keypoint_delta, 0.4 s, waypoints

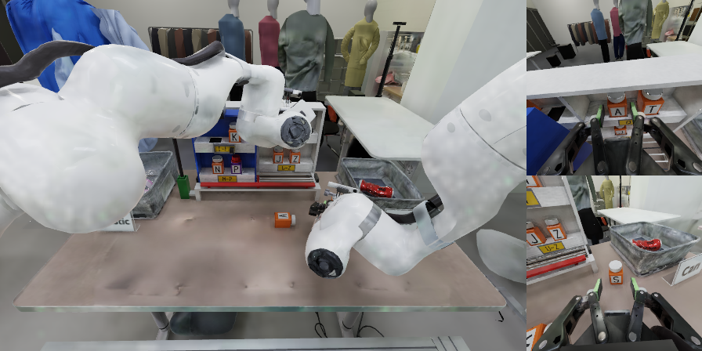R 248 495 566, 36 34 87, 92 0 -39, 62. L 70 311 793, -3 34 94, 100 0 3, 56. Camera 561, 1 55 83, 100 -2 0

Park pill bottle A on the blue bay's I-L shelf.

R503506507505501498496501501 L500502520461502497541502500
